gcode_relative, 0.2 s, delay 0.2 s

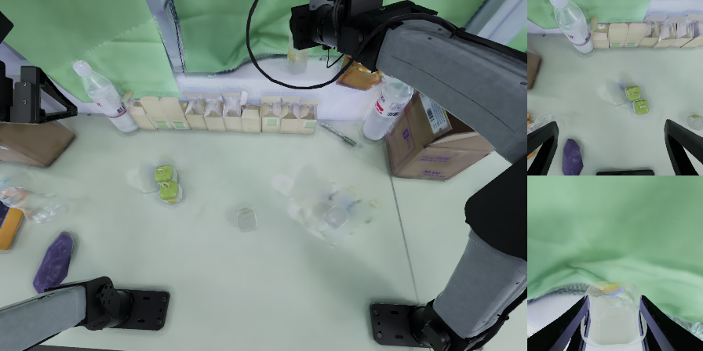R 562 -52 262, 85 32 -42, 35 -94 1, 45. L 270 350 303, 47 -2 -88, -1 -100 2, 98. Camera 51 1 548, 45 4 -89, 5 -100 -2

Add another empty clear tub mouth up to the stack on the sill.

T1 G91 G1 X0.0 Y0.0 Z0.0 A0.0 B0.0 C0.0 S35.0
T2 G91 G1 X0.0 Y0.0 Z0.0 A0.0 B0.0 C0.0 S98.2
